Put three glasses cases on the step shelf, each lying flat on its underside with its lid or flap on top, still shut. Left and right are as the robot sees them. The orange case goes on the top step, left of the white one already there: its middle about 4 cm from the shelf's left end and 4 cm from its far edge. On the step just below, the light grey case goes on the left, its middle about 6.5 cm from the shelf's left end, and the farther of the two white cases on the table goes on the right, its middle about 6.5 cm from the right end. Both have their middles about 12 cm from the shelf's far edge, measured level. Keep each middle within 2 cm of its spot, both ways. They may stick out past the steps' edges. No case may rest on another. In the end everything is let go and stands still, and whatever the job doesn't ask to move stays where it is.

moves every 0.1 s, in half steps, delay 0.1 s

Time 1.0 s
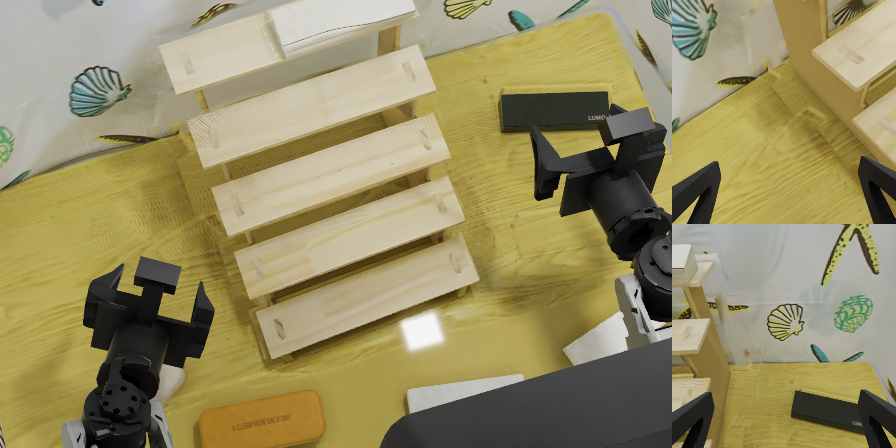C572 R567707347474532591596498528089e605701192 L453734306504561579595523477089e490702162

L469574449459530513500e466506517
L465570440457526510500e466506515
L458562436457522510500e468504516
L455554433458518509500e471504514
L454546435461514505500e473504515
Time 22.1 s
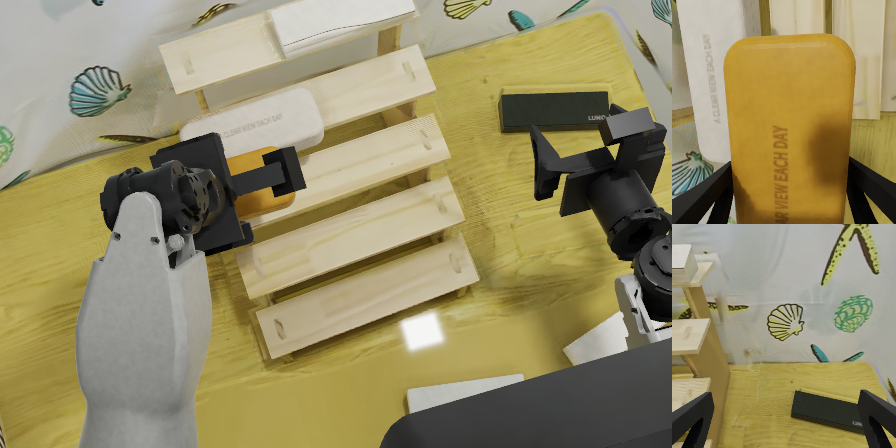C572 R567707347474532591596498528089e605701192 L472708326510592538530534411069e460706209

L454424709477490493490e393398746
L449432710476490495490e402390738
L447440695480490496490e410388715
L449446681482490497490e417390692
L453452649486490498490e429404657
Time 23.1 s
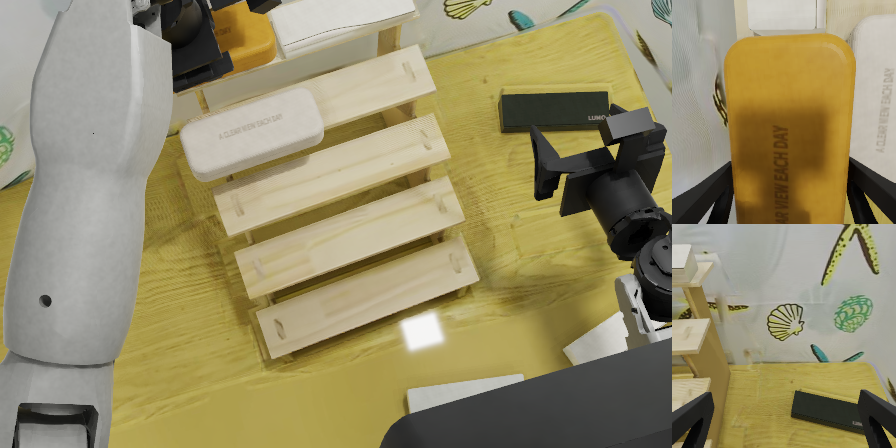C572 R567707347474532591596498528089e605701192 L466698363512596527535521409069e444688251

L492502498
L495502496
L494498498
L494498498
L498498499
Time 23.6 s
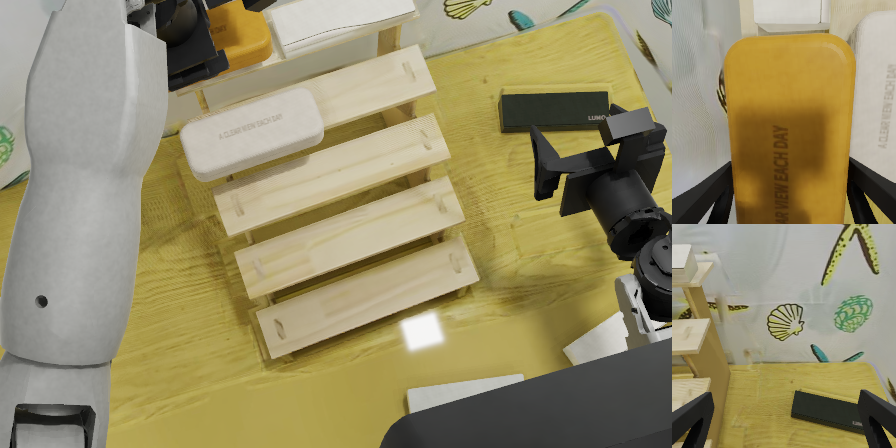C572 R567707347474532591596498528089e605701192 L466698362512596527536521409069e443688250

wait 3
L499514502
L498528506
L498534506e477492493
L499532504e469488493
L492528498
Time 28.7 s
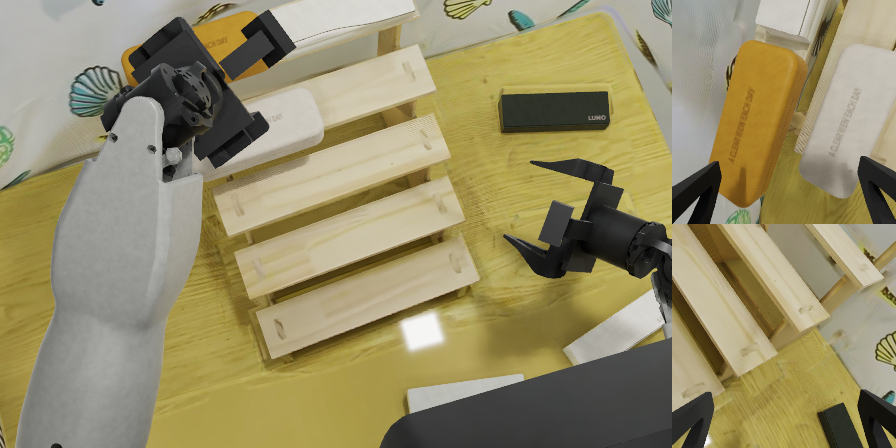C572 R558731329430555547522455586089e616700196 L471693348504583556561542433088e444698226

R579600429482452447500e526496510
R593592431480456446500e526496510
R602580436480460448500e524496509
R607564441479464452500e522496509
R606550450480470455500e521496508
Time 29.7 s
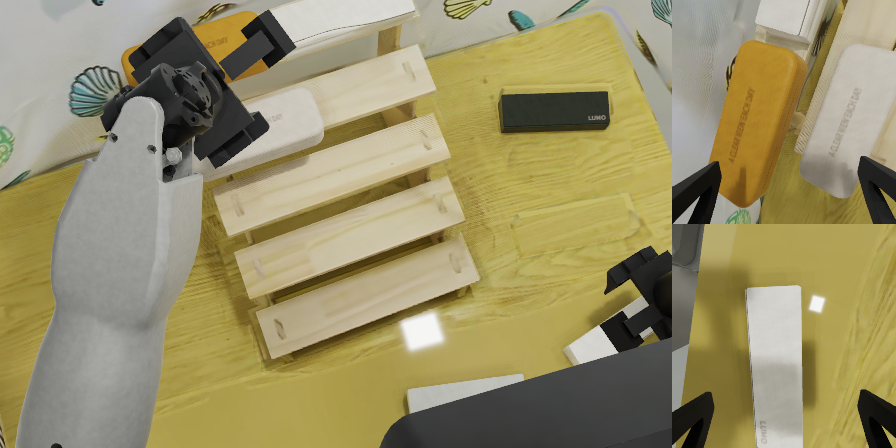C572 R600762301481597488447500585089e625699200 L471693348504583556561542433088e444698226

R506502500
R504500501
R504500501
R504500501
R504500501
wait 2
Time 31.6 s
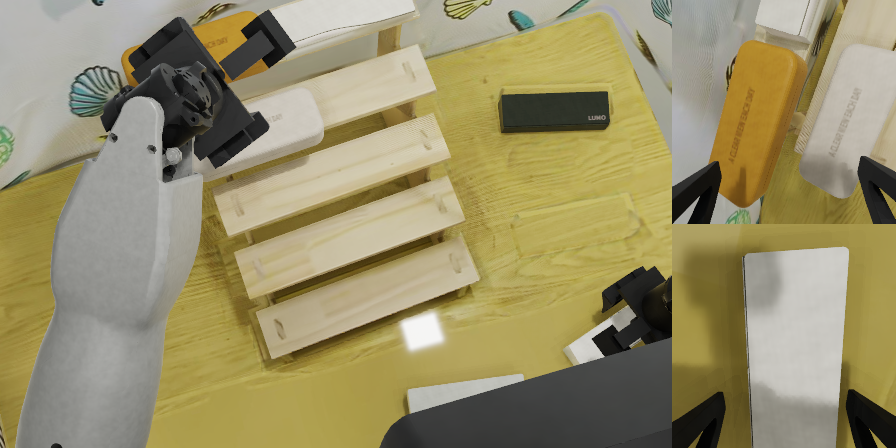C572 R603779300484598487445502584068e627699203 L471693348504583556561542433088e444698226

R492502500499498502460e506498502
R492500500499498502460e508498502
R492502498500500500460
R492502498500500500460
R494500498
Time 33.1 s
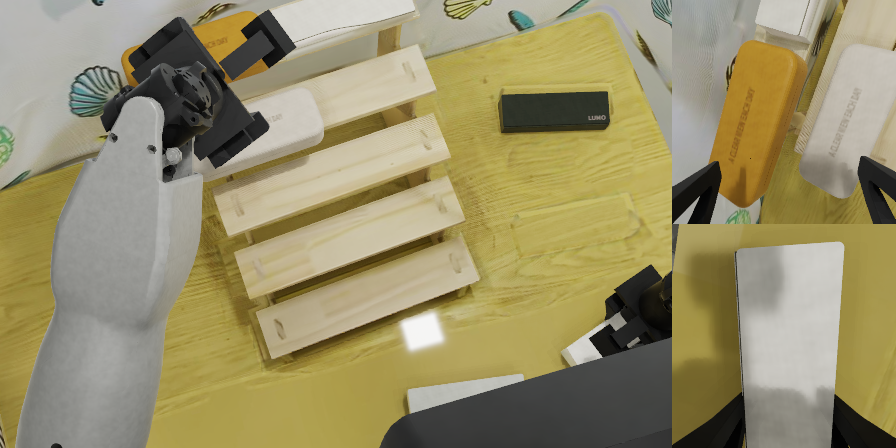C572 R600775300483598486444502583047e628698204 L471693348504583556561542433088e444698226

R465398540504504501490e521500527
R440404555506506502490e520506552
R429406571508506500490
R426402583510506503490
R421406579510508503490e502516592
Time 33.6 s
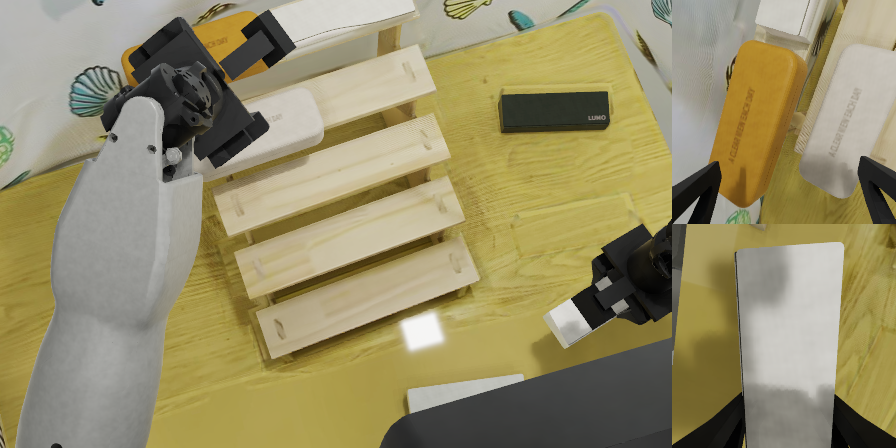C572 R589753309482598488448501585047e630699212 L471693348504583556561542433088e444698226

R414408573509508505490e512510601
R424404574510506503490
R436402583511508499490
R420406583510510501490e497500624
R405412575509508505490e519482641
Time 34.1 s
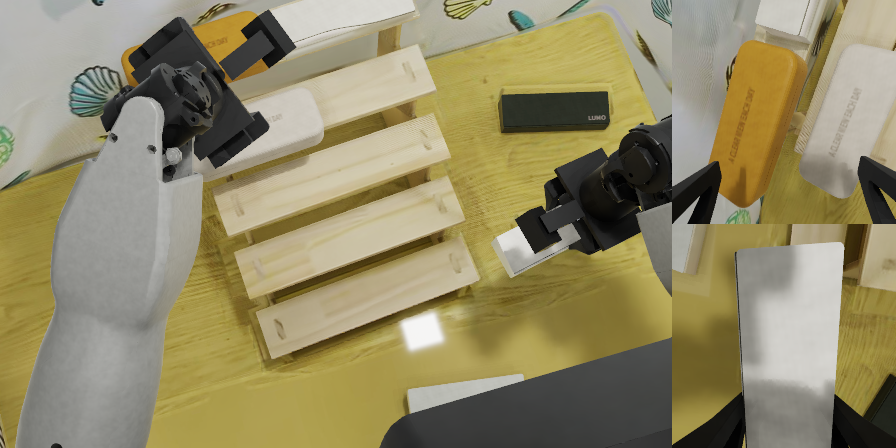C572 R568732324480598494454496589047e627703234 L471693348504583556561542433088e444698226

R413418583508508502490e518474651
R420418604511512499490e498470658
R397426610510512501490e464474658
R374432609510510503490e438474655
R365442615509510505490e420474652
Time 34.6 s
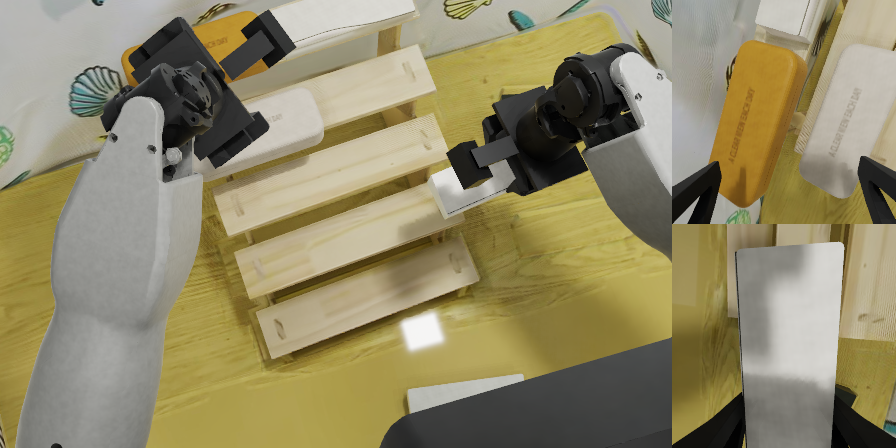C572 R549719337478597499458491590047e626700259 L471693348504583556561542433088e444698226

R358450623509512505490e406470650
R361460618509510505490e408466638
R370468610510508503490e412464624
R392474593508506502490e429462607
R413478577506506502490e447464589
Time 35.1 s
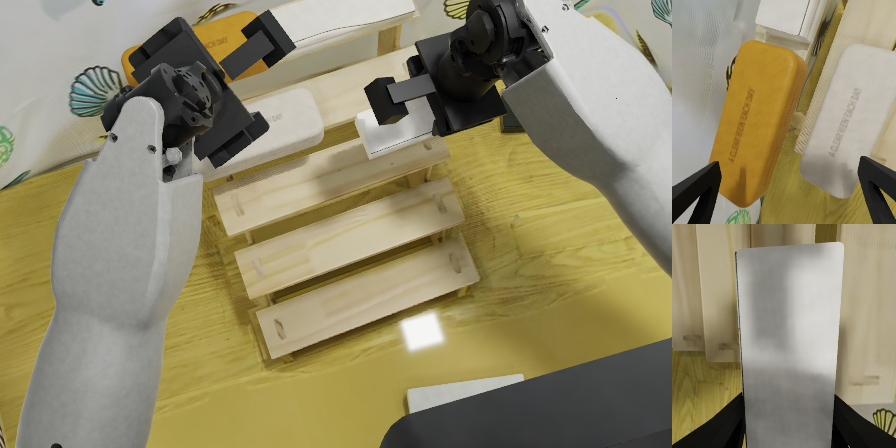C572 R527715353476597503462488592047e614696279 L471693348504583556561542433088e444698226

R451480552504504501490e469474556
R485482531
R502488513
R505498504
R503498503
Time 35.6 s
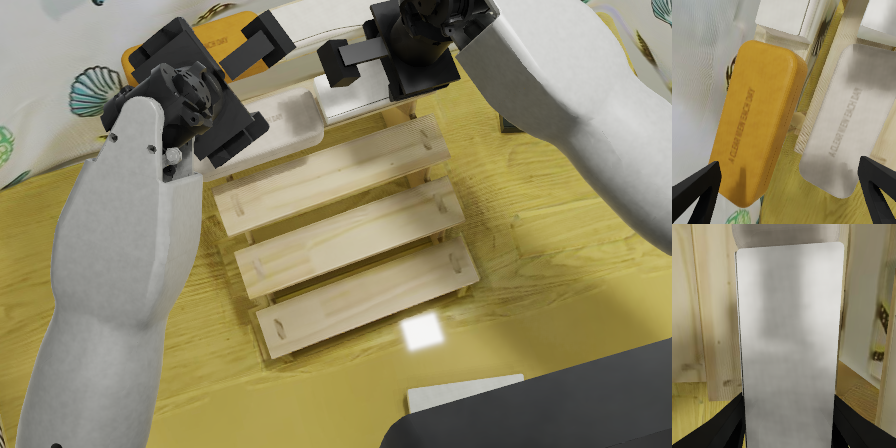C572 R518713361476597505464486592047e608692289 L471693348504583556561542433088e444698226

R505498504
R503498503
R503498503
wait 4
R499514504498500499490
R498530506494500498490
R496534507492500498490e508486521
R494532507490500497490e512480529
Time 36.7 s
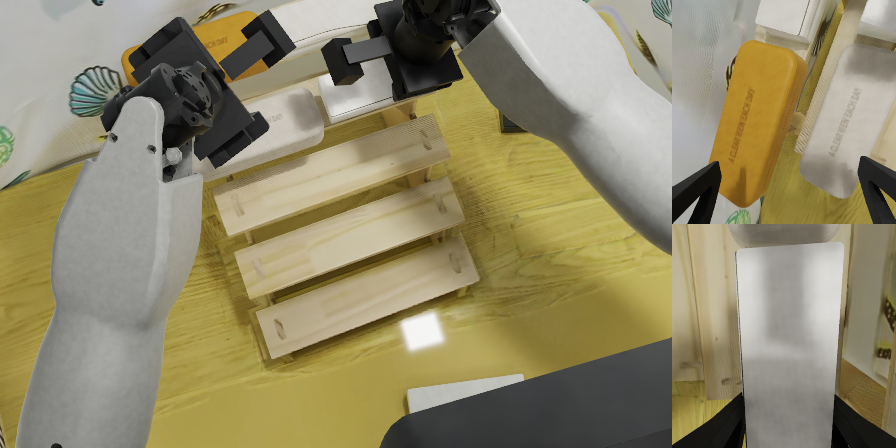C572 R519716362476597503465488593047e608692290 L471693348504583556561542433088e444698226

R498522508495500496490
R503508518
R499508510e513484518
R497510503e519480522
R504502507
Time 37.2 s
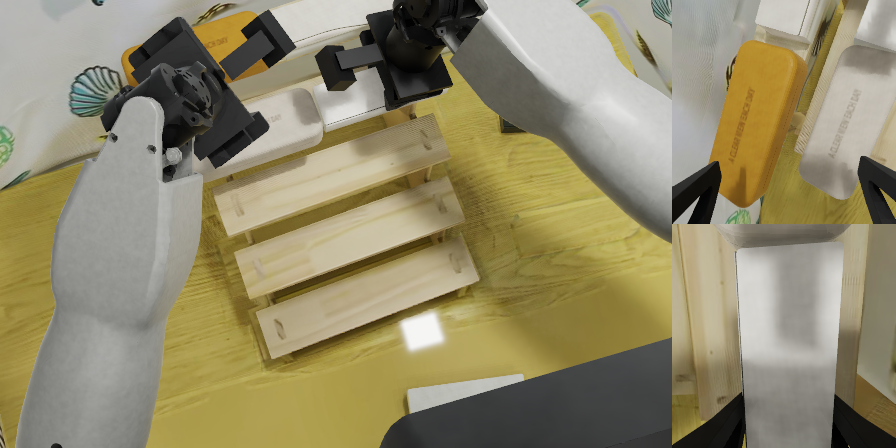C572 R517722362476597499464492593047e609689293 L471693348504583556561542433088e444698226

R505500506
hold
hold
hold
R499500502500500500514
R499500502500500500512
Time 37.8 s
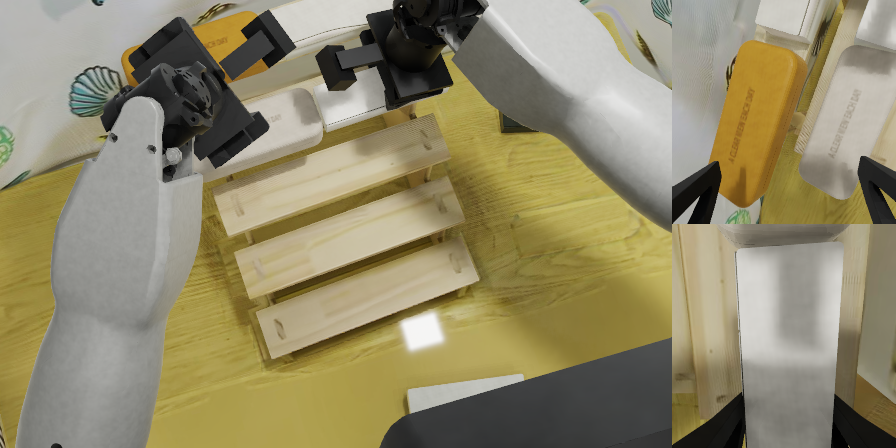C572 R517722363477597499464492593047e611688294 L471693348504583556561542433088e444698226

R499500502500500500511
hold
hold
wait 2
R501470496502502501500
R502440494503506503500
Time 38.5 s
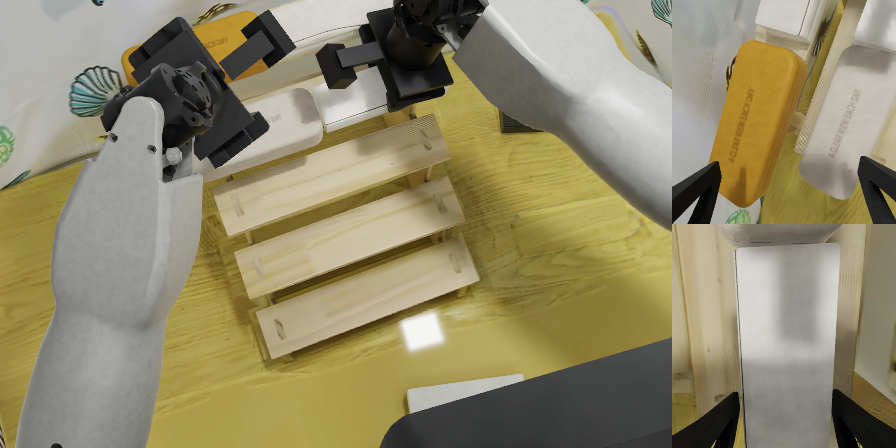C572 R518722363477597499465492593057e612688294 L471693348504583556561542433088e444698226

R506438487513520514500
R507448483520532523500e548520451
R516480465522538525506e547544412
R519512441518534524506
R515514442521540529514e500578344
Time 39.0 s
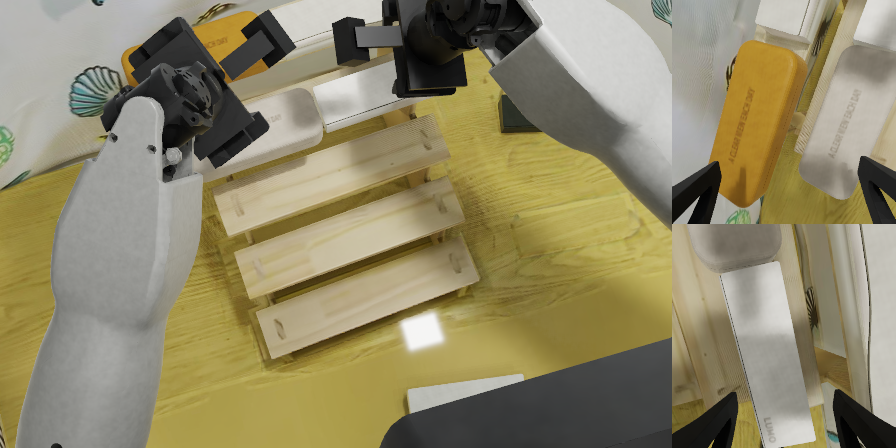C572 R519709362465592520488474596060e618690287 L471693348504583556561542433089e444698226

R513502441523544534512e472586317
R509492440525546534516e448586299
R514494437525548536511e429582279
R518496437522546533513e419570278
R523498436518544530508e410558278
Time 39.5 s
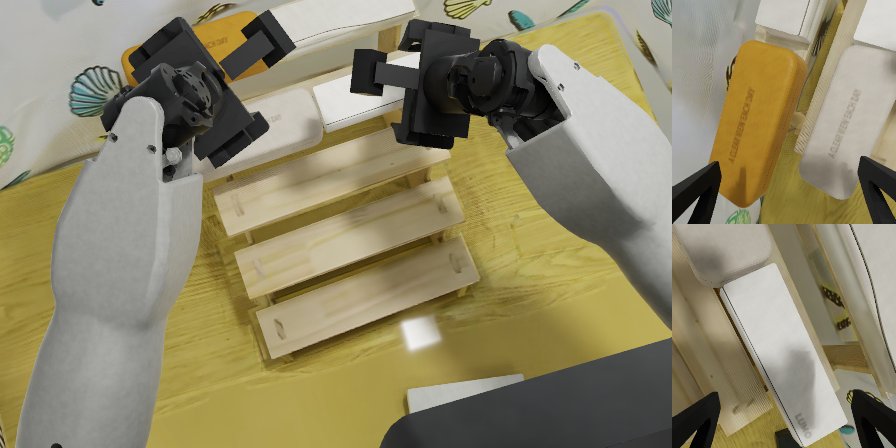C572 R521709356458581540512462591083e615702263 L471693348504583556561542433089e444698226

R521500448514534523505e424542324
R518500461508524517500e444526371
R510504472504514509500e465514419
R499506481
R497498495
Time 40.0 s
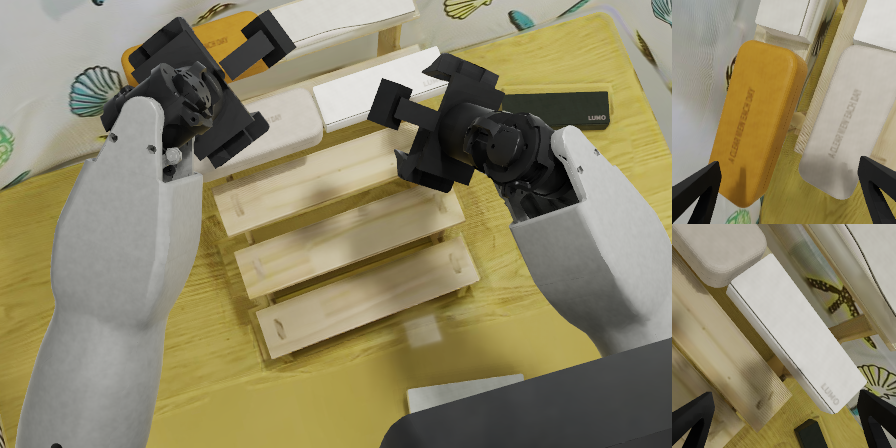C572 R524709348457573553533458585089e605709238 L471693348504583556561542433089e444698226

R499496502
hold
hold
hold
hold
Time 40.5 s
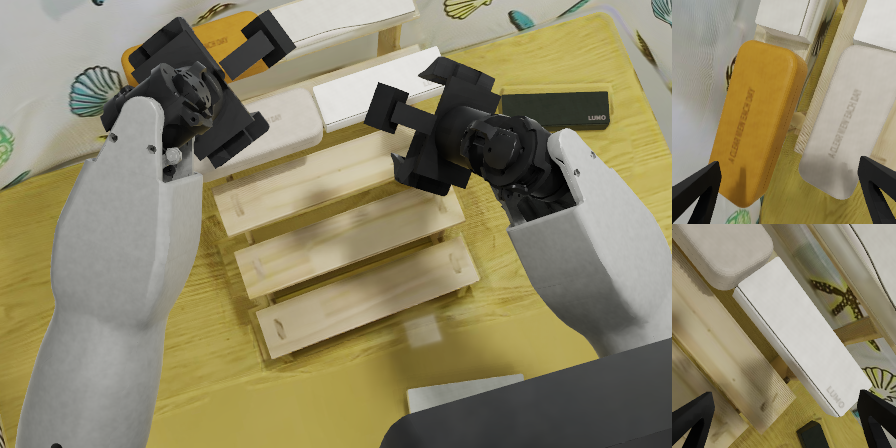C572 R523709348457573552532458585089e605709237 L471693348504583556561542433089e444698226

hold
hold
hold
hold
hold
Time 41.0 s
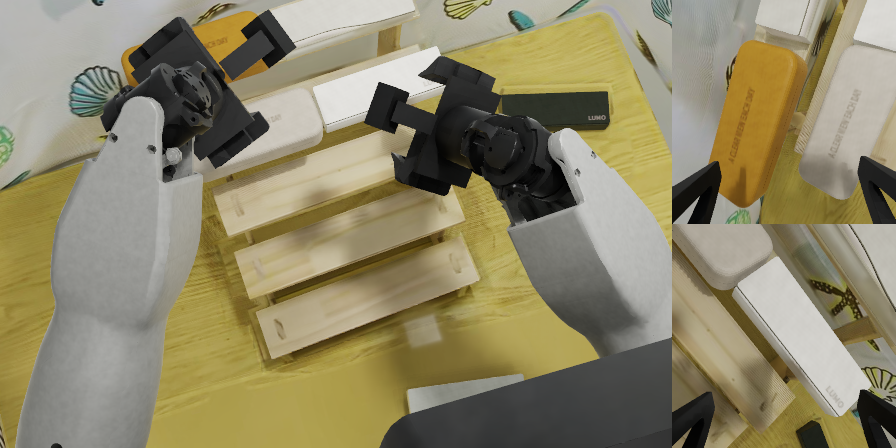C572 R523709348457573553532458585089e605709237 L471693348504583556561542433089e444698226

hold
hold
hold
hold
hold
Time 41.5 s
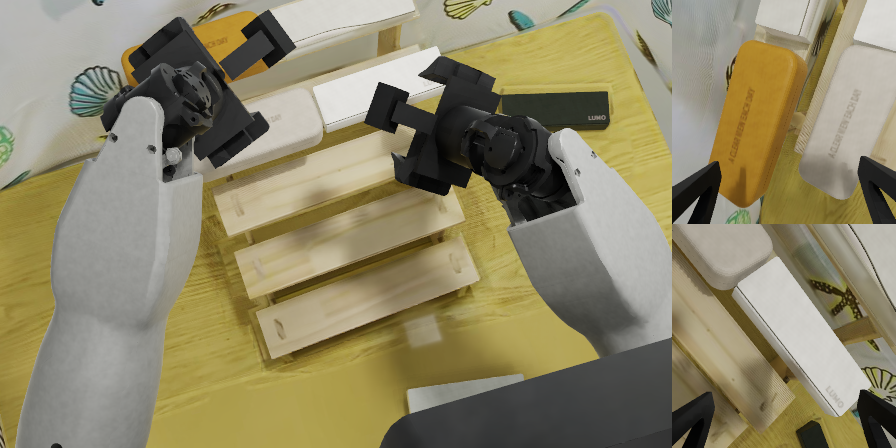C572 R523709348457573553532458585089e605709237 L471693348504583556561542433089e444698226

done
